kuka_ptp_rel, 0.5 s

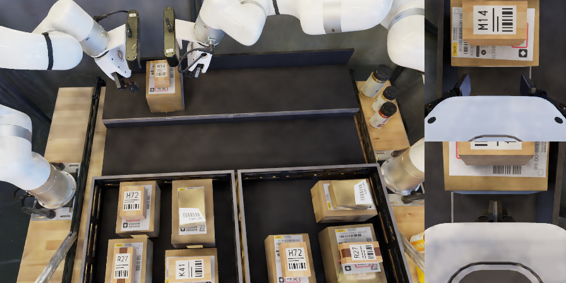R joints 136 -39 -156 103 -9 49 -23, 293 107 193, -1 33 -94, 100 4 0, 0. L joints 11 -30 43 28 1 34 51, 287 271 185, 2 -39 -92, -100 -4 0, 77. Camera -321 50 988, 43 0 -90, -4 -100 -2

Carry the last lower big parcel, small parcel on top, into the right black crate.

R: PTP_REL {A1 1.26, A2 -3.32, A3 -0.87, A4 1.51, A5 -0.85, A6 -1.86, A7 0.35}
L: PTP_REL {A1 -5.25, A2 4.66, A3 4.53, A4 -0.83, A5 -3.56, A6 -5.81, A7 3.06}
L: GRIP(77.6)
